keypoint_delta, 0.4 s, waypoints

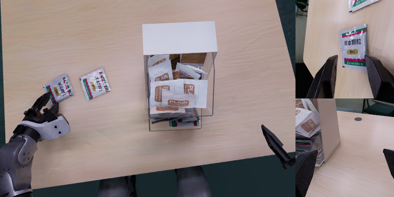R 261 526 61, -50 27 83, 86 6 50, 82. L -253 683 128, 20 54 81, 25 77 -58, 34. Camera 715, -1 98 19, 100 1 0

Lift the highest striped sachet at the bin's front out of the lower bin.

R500500500500500500499500500 L500496499497496503500503497
